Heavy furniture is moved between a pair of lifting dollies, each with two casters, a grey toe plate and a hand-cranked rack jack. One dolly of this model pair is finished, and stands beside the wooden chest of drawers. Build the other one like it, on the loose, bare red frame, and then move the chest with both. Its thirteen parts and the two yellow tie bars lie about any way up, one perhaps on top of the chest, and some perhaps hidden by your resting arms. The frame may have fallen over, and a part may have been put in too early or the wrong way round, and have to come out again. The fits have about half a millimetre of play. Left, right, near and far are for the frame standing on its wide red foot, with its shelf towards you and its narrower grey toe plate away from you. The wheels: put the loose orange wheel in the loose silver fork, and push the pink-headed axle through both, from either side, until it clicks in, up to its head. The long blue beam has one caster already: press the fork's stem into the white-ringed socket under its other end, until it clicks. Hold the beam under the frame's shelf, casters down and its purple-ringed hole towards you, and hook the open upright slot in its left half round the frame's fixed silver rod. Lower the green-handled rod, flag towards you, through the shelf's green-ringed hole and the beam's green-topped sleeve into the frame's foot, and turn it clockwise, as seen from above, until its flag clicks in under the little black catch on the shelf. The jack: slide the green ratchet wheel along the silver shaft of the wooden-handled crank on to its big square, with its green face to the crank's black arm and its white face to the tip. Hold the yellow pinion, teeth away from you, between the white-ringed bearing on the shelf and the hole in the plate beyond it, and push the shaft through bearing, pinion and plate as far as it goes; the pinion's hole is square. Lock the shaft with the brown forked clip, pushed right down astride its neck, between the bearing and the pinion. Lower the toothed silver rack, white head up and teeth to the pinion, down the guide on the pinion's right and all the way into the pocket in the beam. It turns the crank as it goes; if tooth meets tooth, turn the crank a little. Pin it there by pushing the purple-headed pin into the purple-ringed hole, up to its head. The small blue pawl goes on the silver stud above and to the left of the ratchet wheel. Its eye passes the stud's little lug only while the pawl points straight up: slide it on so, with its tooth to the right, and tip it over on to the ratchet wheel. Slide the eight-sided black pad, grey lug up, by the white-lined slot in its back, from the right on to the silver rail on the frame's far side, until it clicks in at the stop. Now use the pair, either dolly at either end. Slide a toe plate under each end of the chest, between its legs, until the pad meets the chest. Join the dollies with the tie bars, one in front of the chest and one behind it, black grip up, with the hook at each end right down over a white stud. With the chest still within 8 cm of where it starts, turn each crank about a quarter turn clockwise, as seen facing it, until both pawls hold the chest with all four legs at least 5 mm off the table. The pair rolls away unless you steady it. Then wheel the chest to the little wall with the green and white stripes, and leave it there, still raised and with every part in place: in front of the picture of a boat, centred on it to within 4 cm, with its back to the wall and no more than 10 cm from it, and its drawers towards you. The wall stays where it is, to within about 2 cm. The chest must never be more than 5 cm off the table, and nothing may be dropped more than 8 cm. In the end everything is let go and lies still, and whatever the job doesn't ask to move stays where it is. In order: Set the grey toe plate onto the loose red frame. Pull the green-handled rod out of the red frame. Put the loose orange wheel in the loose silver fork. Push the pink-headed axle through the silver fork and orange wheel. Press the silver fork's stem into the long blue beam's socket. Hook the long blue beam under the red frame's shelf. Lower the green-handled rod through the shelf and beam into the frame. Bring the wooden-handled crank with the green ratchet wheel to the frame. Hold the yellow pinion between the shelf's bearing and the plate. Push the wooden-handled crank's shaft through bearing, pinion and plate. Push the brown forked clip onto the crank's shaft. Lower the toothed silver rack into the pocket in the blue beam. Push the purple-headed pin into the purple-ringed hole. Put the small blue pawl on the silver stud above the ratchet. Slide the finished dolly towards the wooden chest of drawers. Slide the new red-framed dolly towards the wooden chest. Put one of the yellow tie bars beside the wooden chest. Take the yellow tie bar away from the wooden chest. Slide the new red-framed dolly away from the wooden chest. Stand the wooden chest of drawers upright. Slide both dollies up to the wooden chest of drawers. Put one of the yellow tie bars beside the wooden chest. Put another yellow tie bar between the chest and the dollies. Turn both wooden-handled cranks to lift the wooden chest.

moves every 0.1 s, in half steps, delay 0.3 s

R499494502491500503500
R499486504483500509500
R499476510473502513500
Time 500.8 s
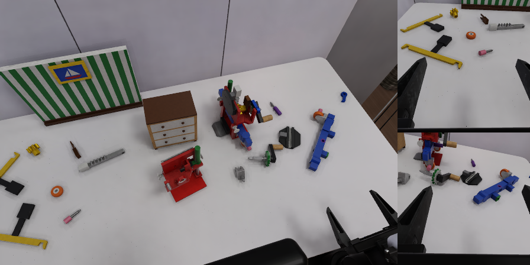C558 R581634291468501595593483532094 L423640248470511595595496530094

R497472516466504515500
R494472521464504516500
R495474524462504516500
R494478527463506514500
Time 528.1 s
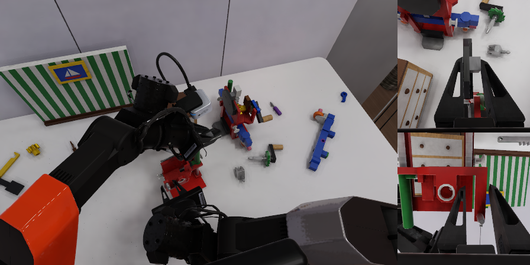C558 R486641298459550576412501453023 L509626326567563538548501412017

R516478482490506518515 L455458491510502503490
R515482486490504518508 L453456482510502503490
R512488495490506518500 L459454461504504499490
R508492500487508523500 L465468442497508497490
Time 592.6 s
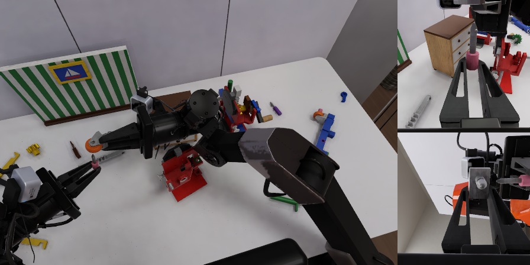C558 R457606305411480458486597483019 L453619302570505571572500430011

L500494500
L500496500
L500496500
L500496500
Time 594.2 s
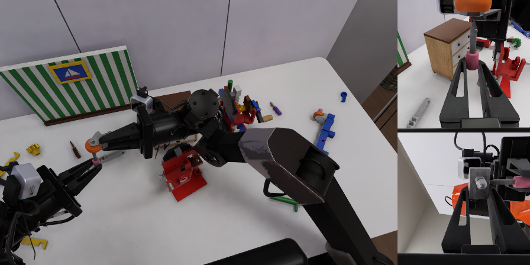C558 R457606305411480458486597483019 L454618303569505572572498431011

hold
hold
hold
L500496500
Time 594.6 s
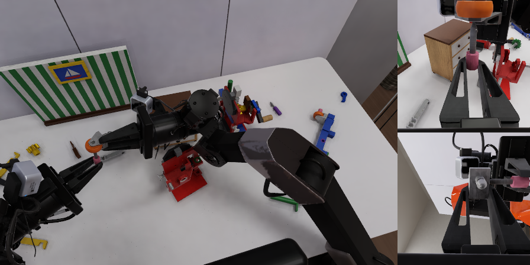C558 R457606305411480458486597483019 L454617303569505572572498431011

L501494502501500498490
L501488502
L503486503
L501486502
L501484502
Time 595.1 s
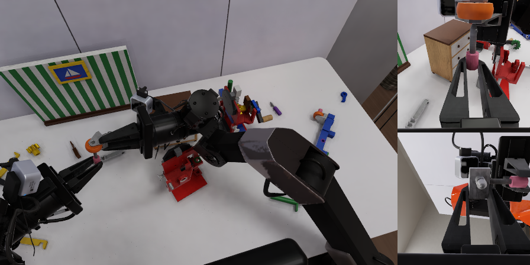C558 R457606305411480458486597483019 L454616304569505572572497431011

L501484502
L501484502
L501482502
L501484502
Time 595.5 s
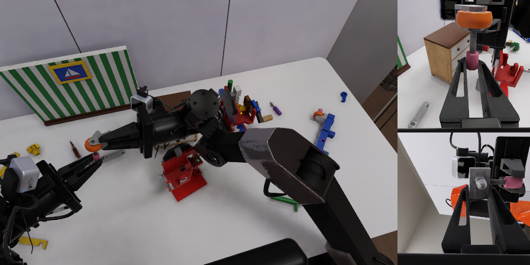C558 R457605305411479459485597483019 L454614304569506572572496431011

L501484502
L501484502
L501484502
L501484502
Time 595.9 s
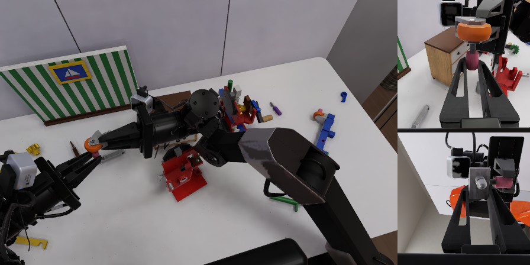C558 R457605305411479459485597483019 L455612304569505572572497431011

L499488502
L499492502
hold
hold
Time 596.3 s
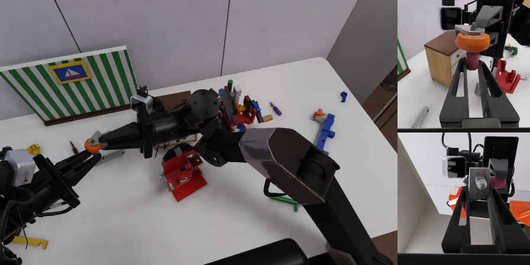C558 R457605305411479459485597483019 L455610305569505572572496431011

hold
L498502501
L496510501498500499490
L496510501
L498510499
L496506499
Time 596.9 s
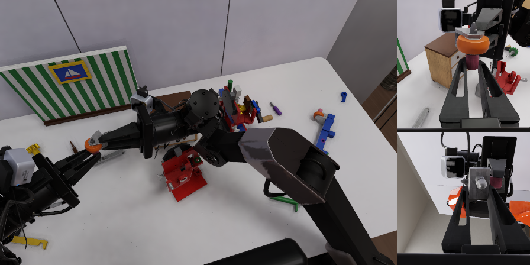C558 R457605305411479459485597483019 L455610305569505572572496431011

L496506499
L498504501
L498504501
L498504499
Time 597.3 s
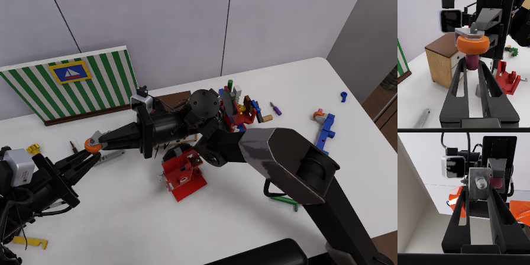C558 R457605305411479458485597483019 L455610305570505572572497430011

L498506499
L498504501
L498504501
hold
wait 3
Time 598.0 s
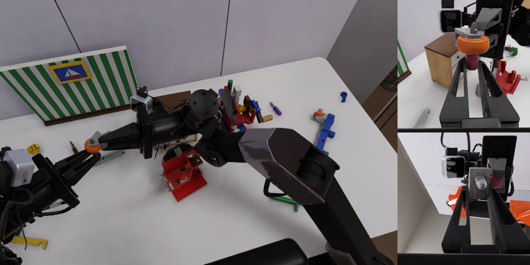C558 R457605305411479459485597483019 L455610305570505572572497430011

hold
L499504498
L499508498
L498508499
L500506500
L500504500
hold
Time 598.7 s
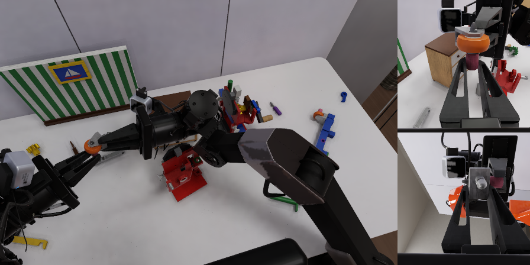C558 R456606304411480458486597483019 L455611304570504572572498430011

hold
L502496501
L504490501
L506484502502500501490
L506484502
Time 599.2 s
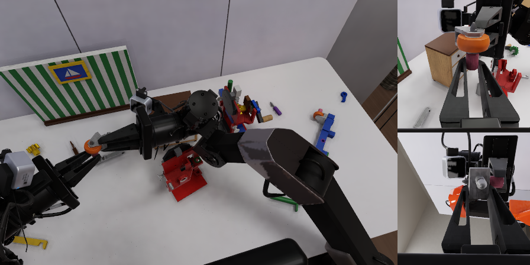C558 R456606304411480458486597483019 L455611304570505572572497430011

L501488502
L502490501
L502492501
L502492501
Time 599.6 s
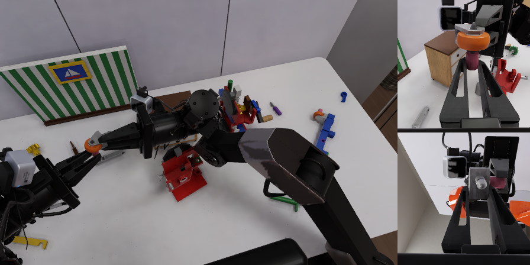C558 R457605305411479459485597483019 L455611305569505572572496431011

L502492501
L502492501
L502496501
hold
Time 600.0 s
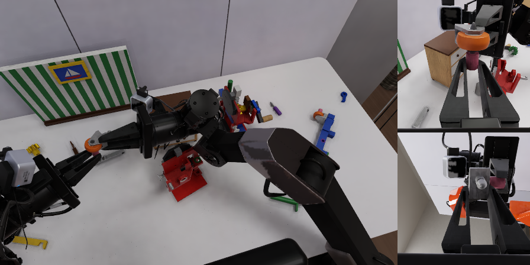C558 R457605305411479459485597483019 L455611305570506572572496431011

hold
hold
L500500500500500500514
L500500500500500500514
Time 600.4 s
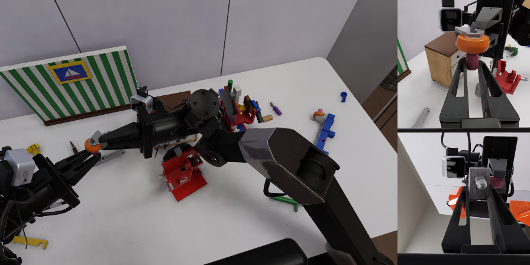C558 R457605305411479459485597483019 L455610305569505572572496431011

L500500500500500500512
hold
hold
hold
hold
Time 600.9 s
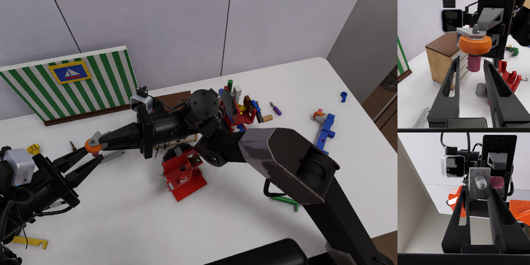C558 R457605305412479458485597483019 L455610305569505572572496431024

L487500486
L474502474
L477502470497504510518
L489504474494508519518
L514498481493512525511
L531494486493516529500
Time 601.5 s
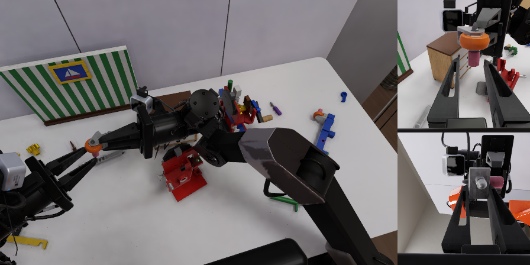C558 R457605305412479458485597483019 L452611301570507571571498430031

R518500516506506500490 L542496485491520531500
R537500530515512500490 L539498487489518530500
R557498540523520499490 L539500489489518530500
R569494543527524500490 L536502490490518528500
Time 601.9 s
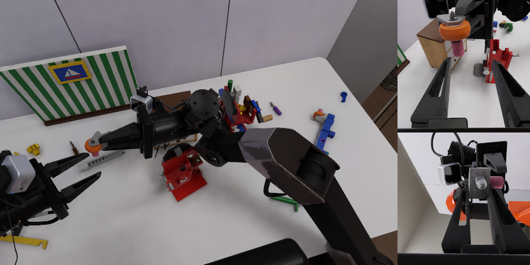C558 R457606305411480458485598484019 L456611298574526563563509423042

R551488525516516501490 L525502495492512519500
R554492516521514500490 L526504495492512521500
R563504514530516496490 L531508495490516528500
R572508509533518495490 L537508494489518530500
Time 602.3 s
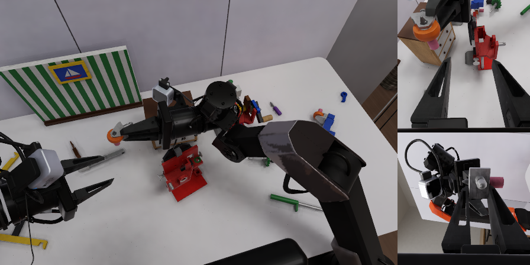C558 R467607313406486468485599501019 L463611296574542553552516416042

R575502501535518496490 L536510498488518532500
R566506482535512494490 L537510496488520532500
R560508474535510494490 L538510497488520532500
R548510464537506494490 L537510494488518532500
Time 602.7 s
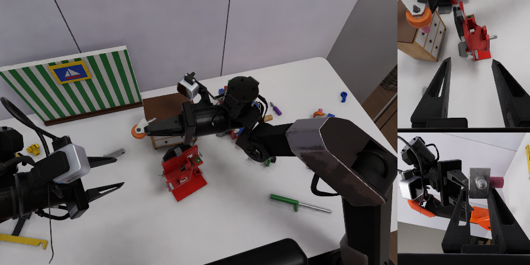C558 R479610314403496476490596525018 L468612294567560543539521410042

R540514456537502494490 L540508491488518532500
R529514452535498494490 L526506495492512519500
R521514450537496494490 L513506500494506507500
R513512450537494496490 L499506502
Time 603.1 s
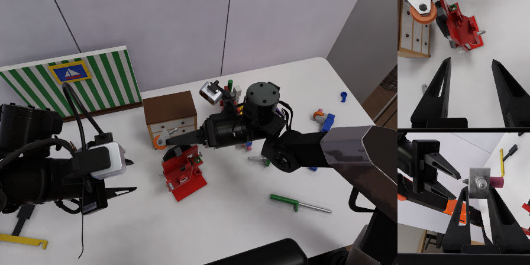C558 R488614309402506482496586550018 L475613293556576531523522405042

R508510450537492496490 L499504502
R501510454537490496490 L498504499
R497508460536488498490 L498504499
R494506465537488501490 L498504499
